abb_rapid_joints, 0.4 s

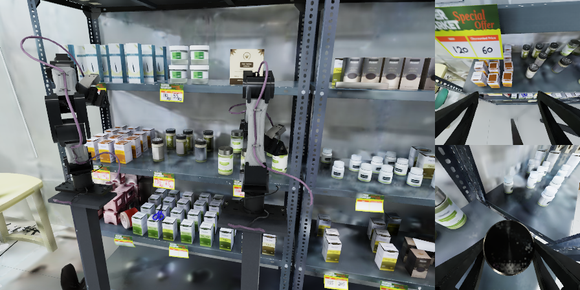R joints 8 101 49 0 49 43, 398 -381 99, 51 -69 -51, -80 -60 2, 66. L joints 41 36 59 -63 33 26, 192 356 308, 84 1 -54, 0 -100 -2, 90. Camera -730 -366 477, 93 22 -31, 23 -97 0
T_ROB_R: MoveAbsJ [8.3,100.8,49.3,0.1,49.1,42.5], vmax, fine, tool0;
T_ROB_R: g_MoveTo 65.7;
T_ROB_L: MoveAbsJ [41.2,36.4,59.3,-62.9,33.1,26.3], vmax, fine, tool0;
T_ROB_L: g_MoveTo 89.6;

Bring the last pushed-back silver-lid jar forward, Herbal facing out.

T_ROB_R: MoveAbsJ [8.2,99.2,50.4,-1.6,47.8,40.8], vmax, fine, tool0;
T_ROB_R: g_MoveTo 51.9;
